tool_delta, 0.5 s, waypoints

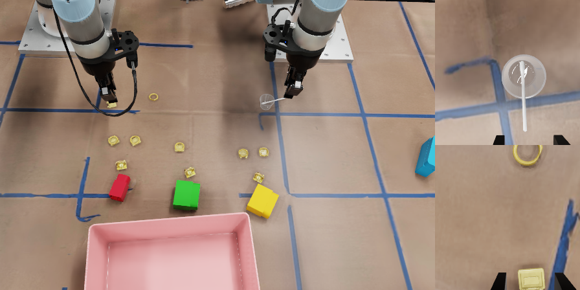R -233 762 576, 4 100 2, 23 1 -97, 36. L 227 719 578, -2 100 0, 14 1 99, 36. Camera 804, 5 87 49, 100 -6 0

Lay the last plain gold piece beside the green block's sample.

R501501498496496618501 L500500500500500500499
